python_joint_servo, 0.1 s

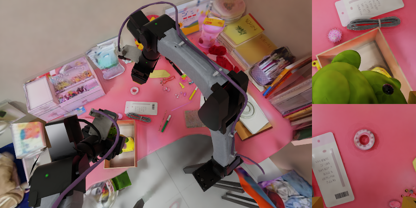R joints 7 121 122 -75 -11 -29, 455 -130 179, 24 22 -95, 62 -78 -3, 56. L joints -16 77 65 -48 21 30, 296 74 184, 35 -47 -81, -79 -61 1, 64. Camera 115 10 702, 34 -21 -92, -52 -85 0
right.servo_j([0.123, 2.116, 2.131, -1.316, -0.193, -0.513])
right.gripper.move(0.056)
left.servo_j([-0.284, 1.336, 1.136, -0.844, 0.358, 0.530])
left.gripper.move(0.064)

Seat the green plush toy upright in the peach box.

right.servo_j([0.142, 2.199, 2.093, -1.210, -0.165, -0.538])
left.servo_j([-0.259, 1.309, 1.133, -0.856, 0.398, 0.570])
left.gripper.move(0.057)
